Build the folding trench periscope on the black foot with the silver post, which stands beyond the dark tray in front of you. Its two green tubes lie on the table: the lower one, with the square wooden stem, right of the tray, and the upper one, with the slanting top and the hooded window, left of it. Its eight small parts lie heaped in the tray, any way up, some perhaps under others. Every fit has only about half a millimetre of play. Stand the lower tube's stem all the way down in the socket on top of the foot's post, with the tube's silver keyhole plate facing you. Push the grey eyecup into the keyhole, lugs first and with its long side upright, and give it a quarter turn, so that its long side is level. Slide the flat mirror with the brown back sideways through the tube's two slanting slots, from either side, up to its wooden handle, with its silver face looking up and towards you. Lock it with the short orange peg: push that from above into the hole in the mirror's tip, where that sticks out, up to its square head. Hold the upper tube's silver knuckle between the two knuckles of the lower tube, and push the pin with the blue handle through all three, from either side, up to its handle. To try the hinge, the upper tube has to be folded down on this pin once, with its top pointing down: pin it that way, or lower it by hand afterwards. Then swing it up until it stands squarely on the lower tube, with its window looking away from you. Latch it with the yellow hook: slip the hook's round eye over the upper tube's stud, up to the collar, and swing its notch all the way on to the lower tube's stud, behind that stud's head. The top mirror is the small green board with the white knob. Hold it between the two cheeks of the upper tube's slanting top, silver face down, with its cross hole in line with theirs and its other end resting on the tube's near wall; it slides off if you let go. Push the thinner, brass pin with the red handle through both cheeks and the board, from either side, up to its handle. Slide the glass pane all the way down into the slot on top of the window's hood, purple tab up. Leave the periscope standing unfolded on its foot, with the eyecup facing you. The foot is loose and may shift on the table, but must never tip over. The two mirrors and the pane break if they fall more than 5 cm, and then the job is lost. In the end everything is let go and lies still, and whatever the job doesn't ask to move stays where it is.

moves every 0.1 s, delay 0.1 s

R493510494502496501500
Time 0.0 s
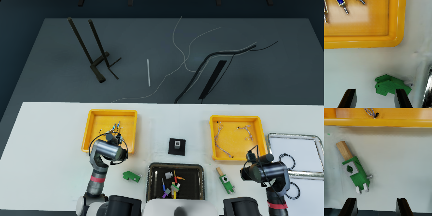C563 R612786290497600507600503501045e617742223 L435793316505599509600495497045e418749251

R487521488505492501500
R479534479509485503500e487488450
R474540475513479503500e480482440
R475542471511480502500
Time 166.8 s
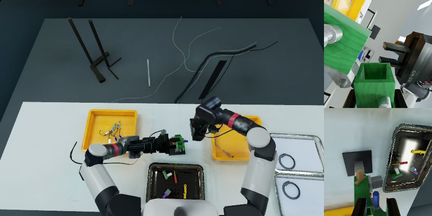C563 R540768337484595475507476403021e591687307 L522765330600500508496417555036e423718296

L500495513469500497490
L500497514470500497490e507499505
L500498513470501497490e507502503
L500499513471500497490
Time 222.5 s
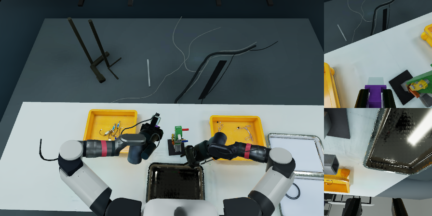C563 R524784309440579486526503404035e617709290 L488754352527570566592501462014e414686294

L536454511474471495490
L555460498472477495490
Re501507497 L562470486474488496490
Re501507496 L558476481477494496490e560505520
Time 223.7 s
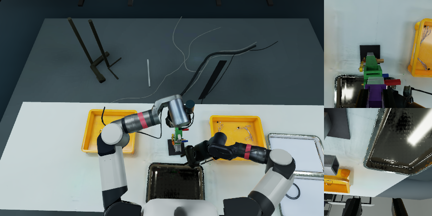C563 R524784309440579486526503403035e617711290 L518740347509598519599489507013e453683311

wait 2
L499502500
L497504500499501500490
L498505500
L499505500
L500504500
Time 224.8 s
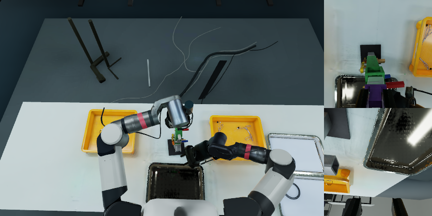C563 R524784309440579486526503403035e617711289 L517742348509598518599489507013e452684311

L501501498
hold
hold
hold
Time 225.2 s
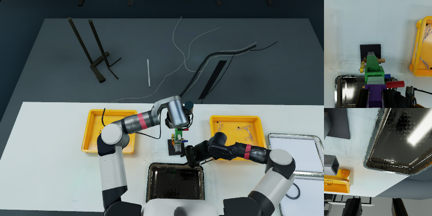C563 R524784309440579486526503403035e617711289 L518742347510598518599489506013e452686311

hold
hold
hold
L500500501
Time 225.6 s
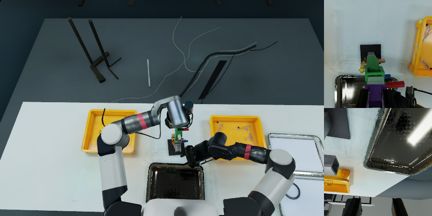C563 R524784309440579486526503403035e617711289 L518742347510598518599489507014e452686311

L500501501499499499490
L500502501
L500503500
L499502500
L498502500
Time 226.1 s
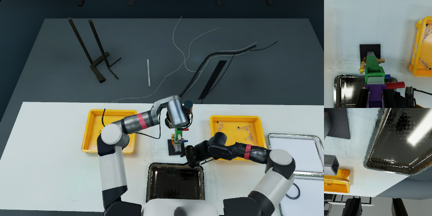C563 R524784309440579486526503403035e617711289 L518743347510598518599488507014e452686311

L498502500500500501490
L499502500500500502490
L500502500499500504490
L500502500499500505490
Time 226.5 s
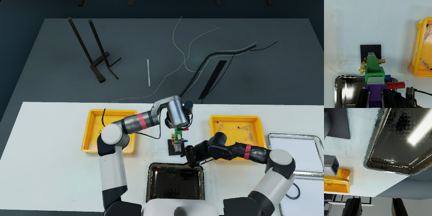C563 R524784309440579486526503403035e617711289 L517743348509598518599490507014e453686311

L501502499499500506490
L501503499499500506490
L501504500499500504490
L501505500499500503490
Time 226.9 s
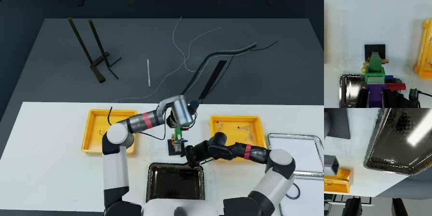C563 R524784309440579486526503403035e617711289 L518743348502598517600497508014e458685311

L500504499
L499504499
L498504499
L499504499
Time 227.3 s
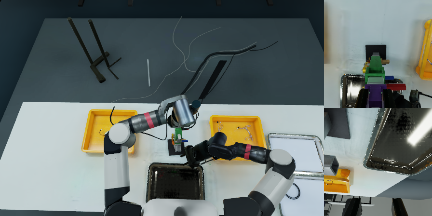C563 R524784309440579486526503403035e617711289 L518743348500598517600498508014e459685311

L499504498
L499504498
L499504498
L499504498
L499502498
L499500498
L499499499
L499498500
L499498501503500496490
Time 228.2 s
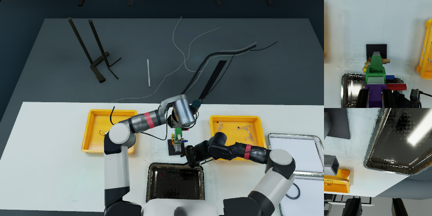C563 R524784309440579486526503403035e617711289 L518743347500599516600499507014e459685311

L498499502506501491490
L497500502504501492490
L497501501501500495490
hold
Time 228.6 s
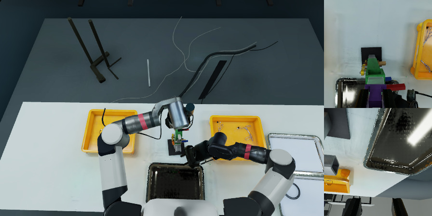C563 R524784309440579486526503403035e617711289 L518743348510597521599489506014e452686311

hold
hold
hold
L500499499498499500490
L501498498495498500490
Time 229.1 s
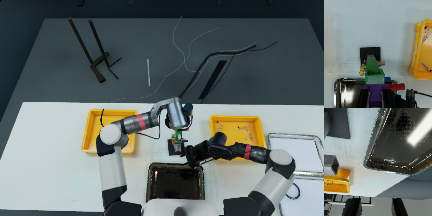C563 R524784309440579486526503403035e617711289 L517743348510597521599488507014e452686311

L501499499496499500490
hold
hold
hold
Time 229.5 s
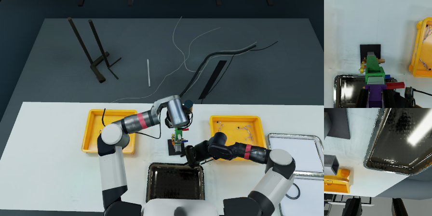C563 R524784309440579486526503403035e617711289 L517742348510598517599489508014e452686311

hold
hold
L500501500
L500502500
L500503500
L500503500
L500502500
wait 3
L499501500
L498501499
L498501500
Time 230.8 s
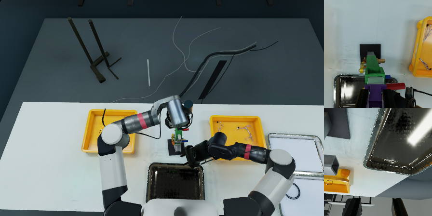C563 R524784309440579486526503403035e617711289 L518743347510598517599489508014e453686311

L498501500
L499501500500500503490
L500501500500500506490
L501501500499500506490
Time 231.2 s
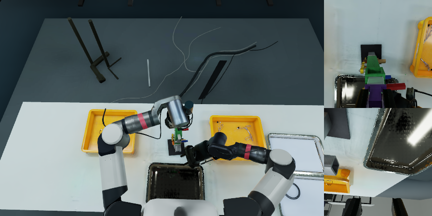C563 R524784309440579486526503403035e617711289 L517743347508598518599491508014e453686311

L501502500499500506490
L500503500499500505490
L500504499499500503490
L499504499
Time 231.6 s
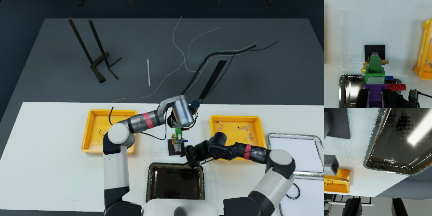C563 R524784309440579486526503403035e617711289 L518743348502598518600497508014e459685311

L498504498
L498504498
L498504498
L498504498
L498504498
L498504498
L498504498
L497503498499500498490
L496502498500500495490
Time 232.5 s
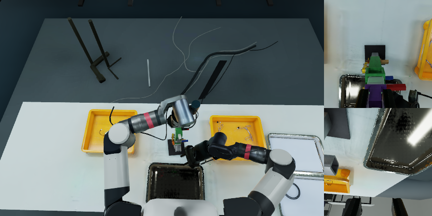C563 R524784309440579486526503403035e617711289 L519743348502598518600496508014e458685311

L495501498499500494490
L496500499499500494490
L497500500500500496490
L497500500
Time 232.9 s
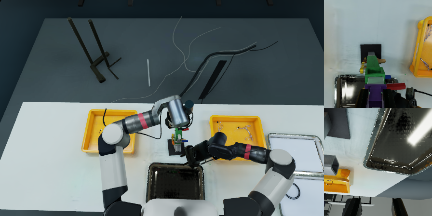C563 R524784309440579486526503403035e617711289 L517743348510598517599489508014e453686311

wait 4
L499499500
hold
L499499500
L499499500
L499499499
L498499499
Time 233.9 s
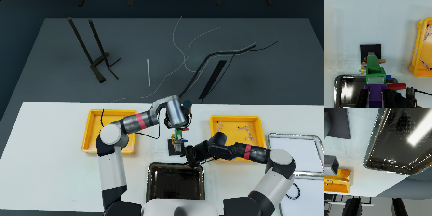C563 R524784309440579486526503403035e617711289 L517743348510598518599488508014e451686311

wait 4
L500501500
L500502500
L500503500
L501503500500500501490
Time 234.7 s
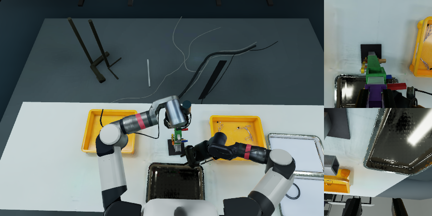C563 R524784309440579486526503403035e617711289 L516743347510598517599488508014e451686311

L501503500500500503490
L501503501499499503490
L502502501500499503490
L502503500500500504490
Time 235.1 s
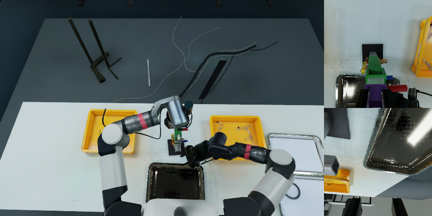C563 R524784309440579486526503403035e617711289 L516744347507598517599491508014e453687311

L501502500
hold
hold
hold
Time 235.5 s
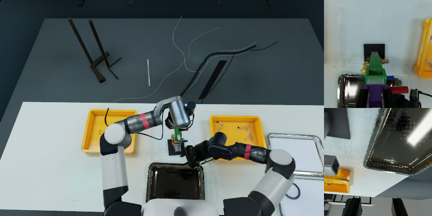C563 R524784309440579486526503403035e617711289 L517745347505598517599494508014e455686311

L501502501501500501490
L501504500502500502490
L501506499
L502508499500501502490
L501510499
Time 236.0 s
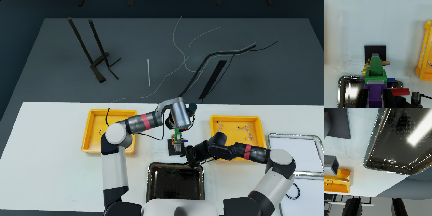C563 R524784309440579486526503403035e617711289 L517746347503598518600496508013e456687311

L501510499
L500507500
L501505499
L501504499
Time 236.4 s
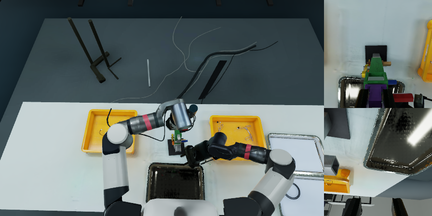C563 R524784309440579486526503403035e617711289 L517749347502598518600497508013e456688312

L501505499
L501503499
L500502499
L500502499
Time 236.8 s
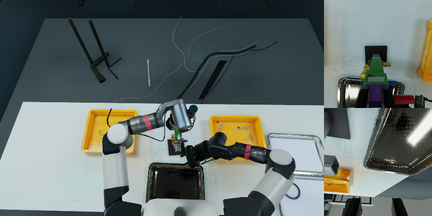C563 R524784309440579486526503403035e617711289 L517750348502598518600497508013e456689312

L500502499
L500502499
L500502499
L500502499
L500502499
R500500489 L500501500500500500514
R500500478 L500500500500500500509
R501501473 L500500500500500500507
R501500475
R501500481 L501482499
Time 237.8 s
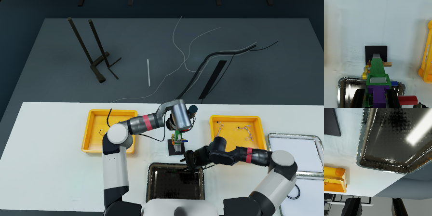C563 R524784301440579486526503403035e619710288 L517750347502598518600497508023e457688312

R502501487 L501465497
R502501494 L501464515
R501500498 L500474531
L500485528
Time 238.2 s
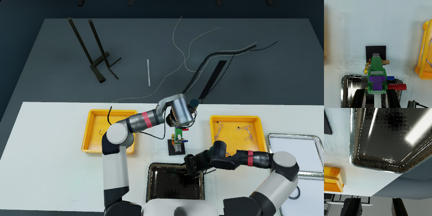C563 R524784296440579486526503404035e620710286 L517740351502598518600497507023e458684311

L502491519
L501496509
L501497503
L501498501
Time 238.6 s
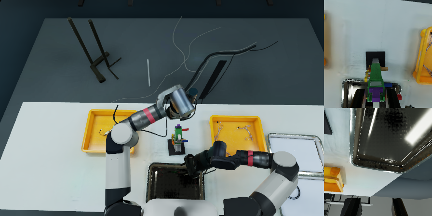C563 R524784296440579486526503404035e620710286 L517738357502598518600497508023e462683311

hold
hold
hold
hold
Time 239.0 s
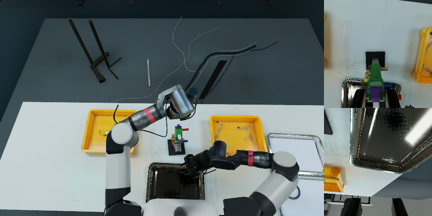C563 R524784296440579486526503403035e620710286 L517737357502598518600497508023e463683311

hold
hold
hold
hold
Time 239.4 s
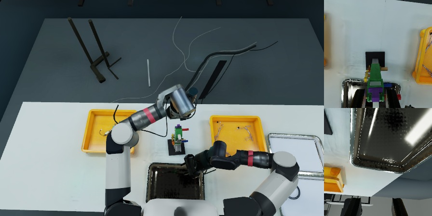C563 R524784296440579486526503403035e621710286 L517737357502598518600497508023e463683311

hold
hold
hold
hold
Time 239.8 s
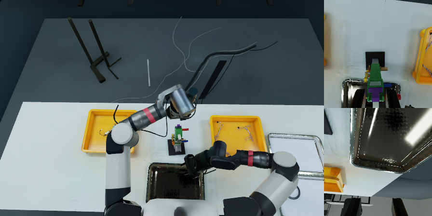C563 R524784296440579486526503403035e621710286 L517737357502598518600497508023e463683311

done
